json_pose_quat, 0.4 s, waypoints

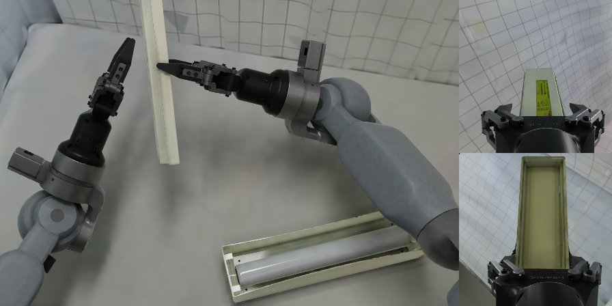R 488 146 286, -8 95 30, 53 29 -79, 90. L 506 187 311, 85 -26 45, -52 -32 80, 101. Camera 67 -35 990, 39 7 -92, 18 -98 0
{"right": {"position": [0.488, 0.146, 0.286], "rotation": [0.780, -0.558, -0.194, -0.203], "gripper": 0.090}, "left": {"position": [0.506, 0.187, 0.311], "rotation": [0.547, 0.481, 0.206, 0.653], "gripper": 0.101}}

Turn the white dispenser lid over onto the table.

{"right": {"position": [0.493, 0.131, 0.278], "rotation": [0.731, -0.631, -0.220, -0.139], "gripper": 0.049}, "left": {"position": [0.459, 0.228, 0.281], "rotation": [0.515, 0.495, 0.286, 0.639], "gripper": 0.102}}
